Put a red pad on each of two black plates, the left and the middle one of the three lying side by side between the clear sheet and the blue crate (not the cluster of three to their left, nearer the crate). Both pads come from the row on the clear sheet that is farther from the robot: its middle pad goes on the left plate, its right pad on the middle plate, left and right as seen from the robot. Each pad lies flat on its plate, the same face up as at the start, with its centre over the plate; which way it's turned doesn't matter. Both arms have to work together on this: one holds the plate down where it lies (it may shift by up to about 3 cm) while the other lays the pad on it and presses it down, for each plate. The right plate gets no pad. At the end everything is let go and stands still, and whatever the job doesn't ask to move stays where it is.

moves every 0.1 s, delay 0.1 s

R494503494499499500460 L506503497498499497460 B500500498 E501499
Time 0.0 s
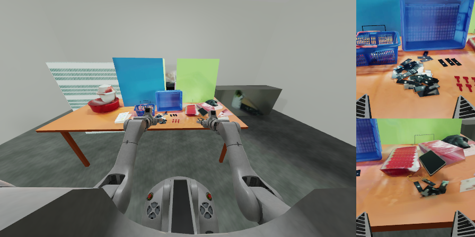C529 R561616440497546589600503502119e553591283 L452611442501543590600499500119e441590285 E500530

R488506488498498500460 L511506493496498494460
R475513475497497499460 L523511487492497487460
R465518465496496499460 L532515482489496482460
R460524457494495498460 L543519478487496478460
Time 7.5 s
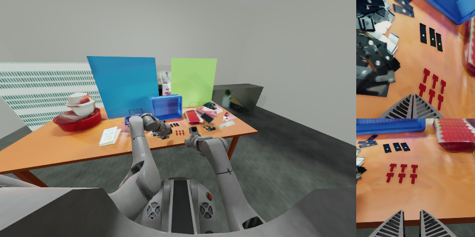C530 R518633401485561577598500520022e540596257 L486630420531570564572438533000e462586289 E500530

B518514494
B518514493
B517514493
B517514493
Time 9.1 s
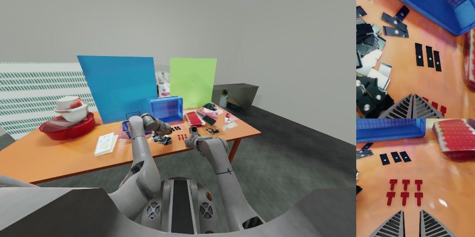C530 R517638400485561577598500520022e539600257 L485635419531570564572438533000e461590288 E500530

B517514494
B518514493
B518514493
B518514493
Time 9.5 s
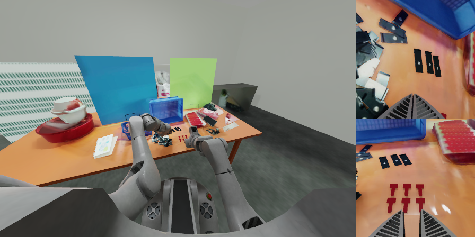C530 R519636401485561578598500519022e540598257 L487633420532570564572438532000e462589290 E500530

B518514493
B517514494
B517514494
B517514494
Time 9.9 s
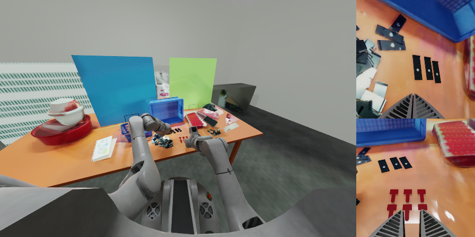C530 R516635396484561577598500520022e539597253 L484632416531570564572438533000e461588284 E500530

B517513493
B517513493
B517513493
B513511495
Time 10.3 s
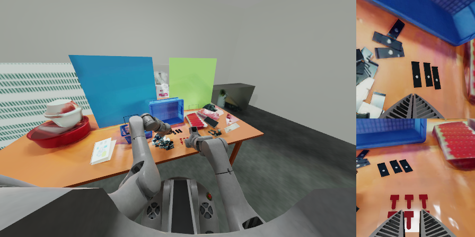C530 R519634400484561577598500520022e542596256 L487631419531570564572438533000e463587288 E500530

B509508497
B506505499
hold
hold
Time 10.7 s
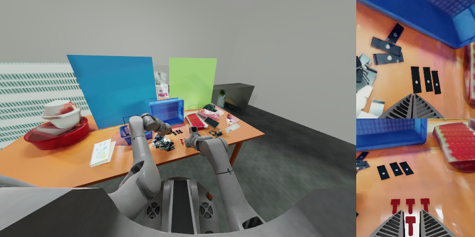C530 R520638400484561577598500520022e543600257 L488635420531570564572438533000e465591288 E500530

hold
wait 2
R498503507 L501502507
R496505514 L502505515
R494504523 L502508529
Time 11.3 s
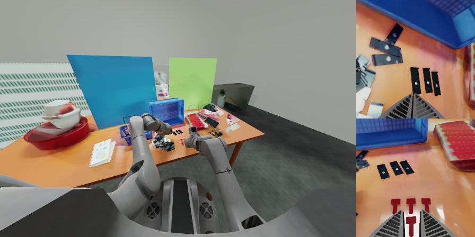C530 R520639401484562577598500520022e543600258 L489636421532570564571438533000e463590290 E500530

R495504528501499500500 L502511540e467486527
R496507522 L501512543e464480531
R497510514 L495515541501498501500
R499511506 L497513527
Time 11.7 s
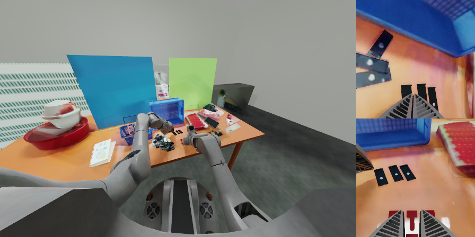C530 R518643410484562577598499521022e542599264 L491641436532570564571438533000e453584299 E500530

R500508503 L497514513
R500506501 L498513504e488495505
R500506500e507503499 L498511501e489497503
R500506499e508503499 L495511499
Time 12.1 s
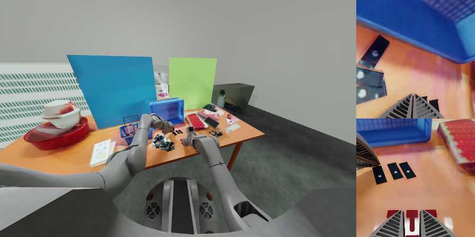C530 R517646411484561577598499521022e542599265 L491645441531570565571438532000e448580304 E500530

R502505500 L499509498
R501504499 L501505498
R501504498 L501504498
R501504498 L501504498
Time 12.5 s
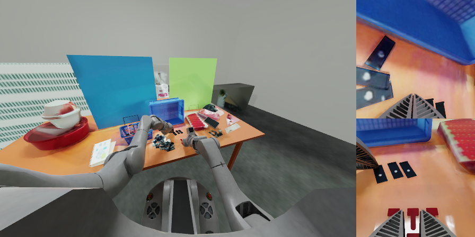C530 R517646411484561578598499521022e544599265 L490647441531569565571438533000e447580304 E500530

R501504498 L501504497
R500504498 L501504497
R500503498 L500504497
R500503498 L500504497
R500503498 L501503497
R501503498 L501504497
R500503498 L500504497
R500503498 L500503497
R500503498 L501503497
R500503498 L501504497
R500502498499500500484 L500504497
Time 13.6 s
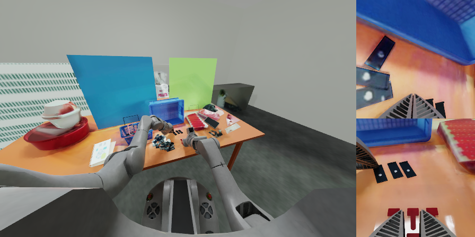C530 R517646411484561578598499521022e544599265 L490647441531569565571438533000e447580304 E500530

R500501498499500500484 L500503498
R500501498499500500495 L500503498
L500503498
R500494499 L500503498
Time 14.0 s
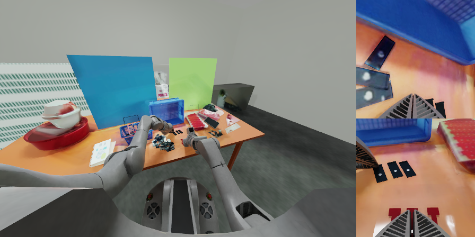C530 R517647411484561578598499521003e544599265 L490647441531569565571438533000e447580304 E500530

R500488499 L501503498
R499482504 L500503498
R498479509 L500503498
R498484507 L500503498
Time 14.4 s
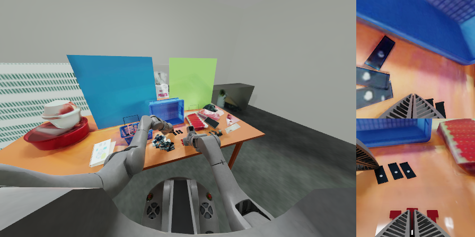C530 R517643411484562576598499521003e544599266 L490647441531569565571438533000e447580304 E500530

R500491504 L500503498
R500495503 L500503498
R500496503 L500503498
R500496502 L500503498
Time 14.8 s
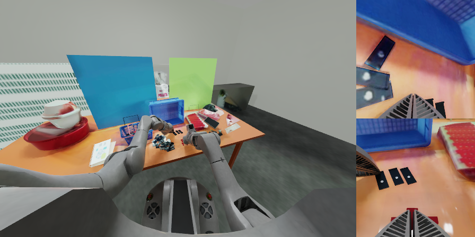C530 R517641411484562577598499521003e543598267 L490647441531569565571438533000e447580304 E500530

R500497502 L500503498
R500497502 L500503498
R500497501 L500503498
L500503498
L500503498
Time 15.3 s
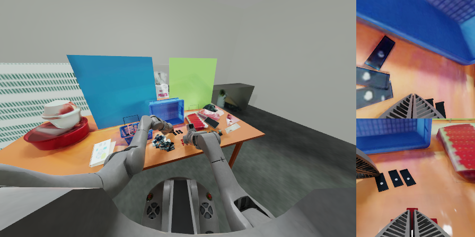C530 R517640412484562577598499521003e543598268 L490647441531569565571438533000e447580304 E500530

L500503498
L500503498
L500503498
R494501505500496500500 L500503498
R488501510500492500500 L500503498
R479500522501485500500 L500503498
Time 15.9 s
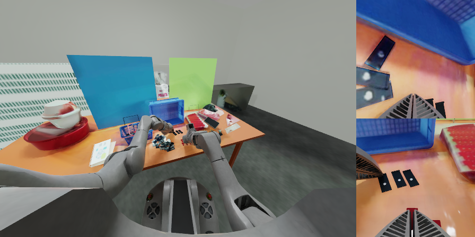C530 R515641413480562576597500525003e545598270 L490647441531569565571438533000e447580304 E500530

R470498531501479500500 L500503498
R472497537501478498500 L500503498
R474497539502478498500 L501503498
R483498534502487499500 L500503498
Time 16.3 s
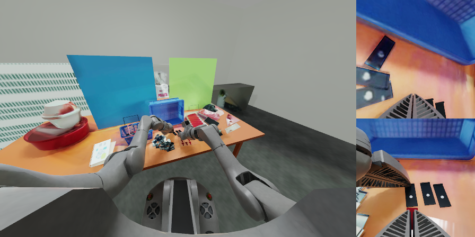C530 R501642422458562567585502552003e554594285 L490647441531569565571438533000e447580304 E500530

R493500528502495499500 L500503498
R491504517 L500503498
R492506512 L500503498
R494508506 L501503498
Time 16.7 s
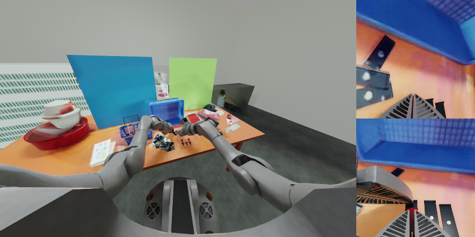C530 R497643432453561564581500559003e555587296 L490647441531569565571438533000e447580304 E500530

R497508502 L500503498
R499508501 L500503498
R500507501 L500503498
R500504500 L500503498
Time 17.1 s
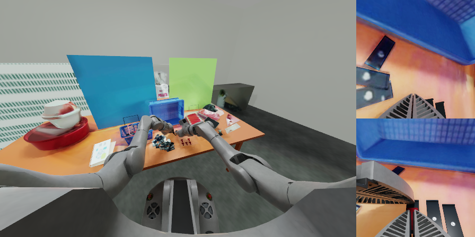C530 R496646432453561564581501559003e554586297 L490647441531569565571438533000e447580304 E500530

R501502501 L500503498
L500503498
L500503498
L500503498
L500503498
L500503498
L500503498
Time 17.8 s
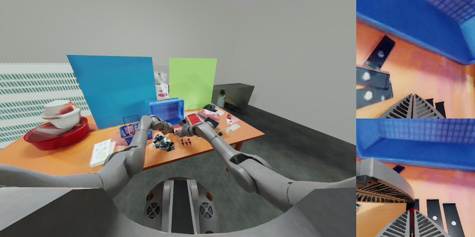C530 R496647433453561564581500559003e554586297 L490647441531569565571438533000e447580304 E500530

L500503498
L500503498
L500503498
L500503498
L500503498
R500500500500501500511 L500503498
R500499500500501500511 L501503498
R499498498499500500507 L500503498
R500498498 L500503498
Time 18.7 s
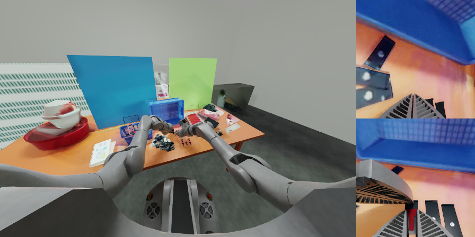C530 R496646433454561564581499559012e553586297 L490647441531569565571438533000e447580304 E500530

R499495499 L500503498
R499493500 L500503498
R500495500 L500503498
R501498500 L500503498
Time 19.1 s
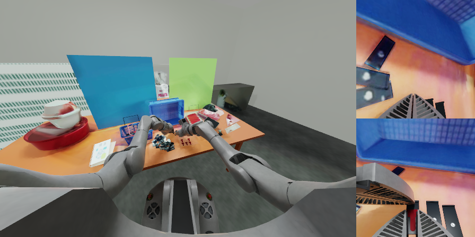C530 R496645432454561564581500559012e553586297 L490647441531569565571438533000e447580304 E500530

L500503498
L500503498
L500503498
L500503498
L500503498
L500503498
L500503498
L500503498
L500503498
L500503498
L500503498
R499501500500500500488 L500503498
R499501500500500500488 L500503498
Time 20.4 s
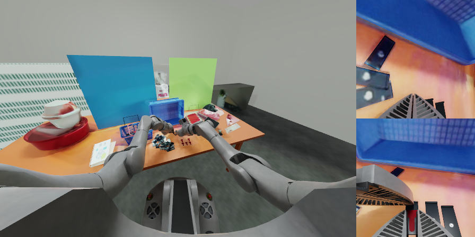C530 R496645433454561564581500559007e554586297 L490647441531569565571438533000e447580304 E500530

R500504500 L500503498
R500506501 L500503498
R500506501 L500503498
R499506501 L500503498
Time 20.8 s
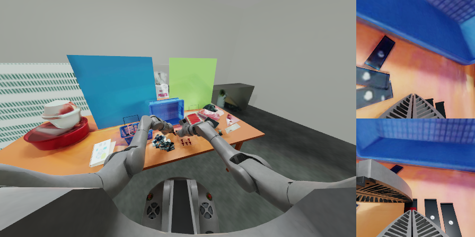C530 R497646433454562564581500559000e554586297 L490647441531569565571438533000e447580304 E500530

R499504500 L500503498
R499503499 L500503498
R499503498 L500503498
R499503498 L500503498
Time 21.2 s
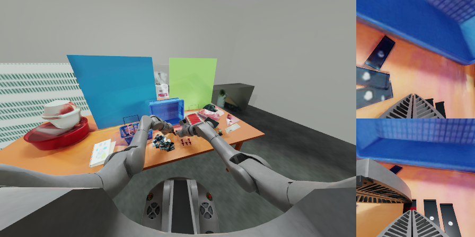C530 R496646433454561564581500559000e554586297 L490647441531569565571438533000e447580304 E500530

R499503498 L500503498
R499503498 L500503498
R499503498 L500503498
R499503498 L500503498
R499503499 L500503498
R499503499 L500503498
R499503498 L500503498
R500503498 L500503498
R500503499 L500503498
R501500499 L500503498
R502497500 L500503498
R502492500 L502500499
R502488501 L503497500
R506484495501502500500 L502488497
R512483488501503500500 L501479495
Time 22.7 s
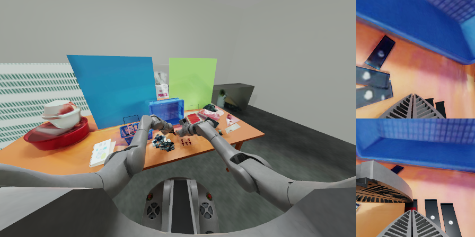C530 R497644432454562564581500559000e554587295 L490647441530570565572439533000e448580304 E500530

R526492473500509500500 L507473482e506515484
R537496465500514500500 L513473469e512524473
R541501455500517501500 L511482469
R543500452500518501500 L510486477
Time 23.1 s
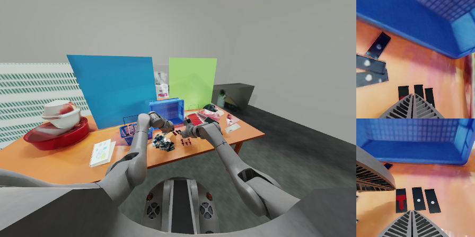C530 R508639422464561571589499546000e556595283 L492638432530570564572439533000e451586298 E500530

R540501455499516500500 L506491489
R536500460499515500500 L503495497
R527499472500511500500 L501497501e490500501
R518500480500507501500 L501496501e488499501
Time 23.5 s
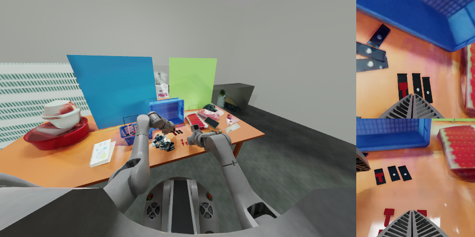C530 R523639406480561576597499526000e552601264 L495635428531570564572439533000e453589294 E500530

R512499492500504500500 L495500502
R506499498 L498499502
R504497502
R503497502
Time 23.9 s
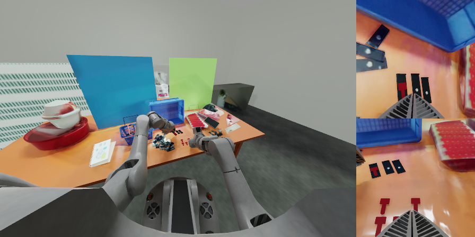C530 R526640402483562577598500522000e550602259 L494635428530570565572438533000e451589294 E500530

R503497502
R504497502
R502498502
R502499501
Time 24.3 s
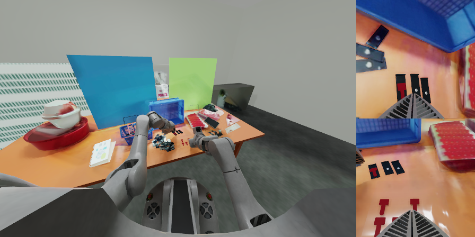C530 R527639402483562577598500522000e550602259 L494635428531570565572438533000e451589294 E500530

R502499501
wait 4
R499501508500500500522 L501503507
R498503515500500500522 L503505513
R497504523501500501516 L503509526
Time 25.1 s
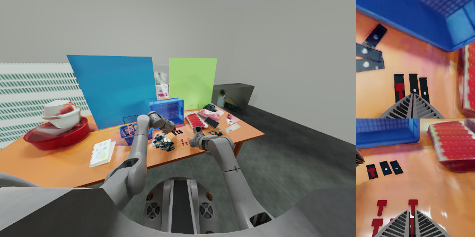C530 R527640404484562577598499521012e550601261 L495636429531570565571438533000e450587296 E500530

R496505527 L504512536
R495508519 L503513538
R495510510 L502512535
R496511503 L499512522
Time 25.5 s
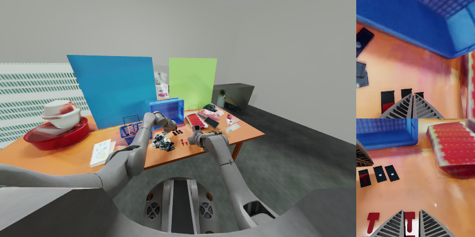C530 R527643412484561578598499521020e549600266 L498642442531570564571438533000e447578306 E500530

R497509501 L497511510e493483513
R497508500 L497511503
R497508498 L494510502
R497507498 L498507500
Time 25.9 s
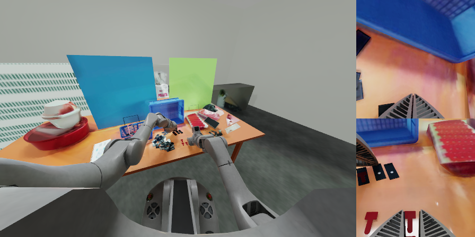C530 R527645413484561578598500521020e549600266 L498646446531570565571438533000e445571311 E500530

R498507498 L499506499
R498505498 L499505499
R498504498 L499504499
R497504498 L499503499
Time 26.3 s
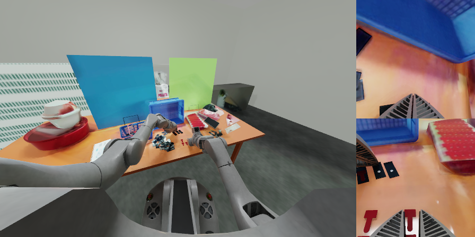C530 R527646413484560578598500521020e549600266 L498647446531569565571438533000e445571312 E500530

R497504498 L499503499
R498504498 L499503499
R498504498 L499503499
R498503498 L499503498
R498503498 L499503498
R498503498 L499503498
R498503498 L499503498
R498503498 L499503498
R498503498 L499503498
R498502498 L499503498
R498502498 L499503498
R498503498 L499503498
R498503498 L499503498
R498502498499500500486 L499503498
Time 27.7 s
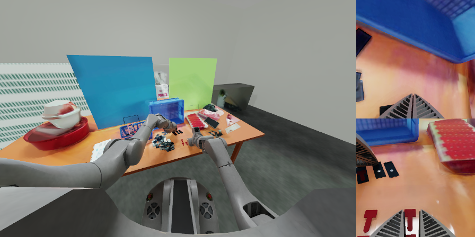C530 R527647413484560578598500521020e549600266 L498647446531569565571438533000e445571312 E500530

R498501498499500500486 L499503498
R498501497499500500493 L499503499
R499501498 L499503499
R499495498 L499503498
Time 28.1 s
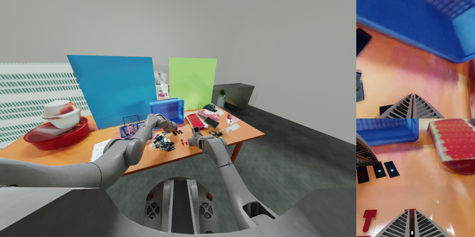C530 R526647413484560578598500521003e549600266 L498647446531569565571438533000e445571312 E500530

R499488499 L499503498
R498483503 L499503498
R497477509 L499503498
R498483508 L499503498
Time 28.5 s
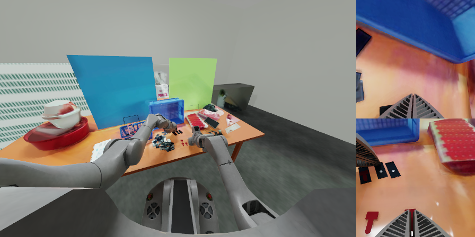C530 R526644412484562577598500521003e549600267 L498647446531569565571438532000e445571312 E500530

R499489505 L499503498
R500494503 L499503498
R500494503 L499503498
R500495503 L499503498
R500495502 L499503498
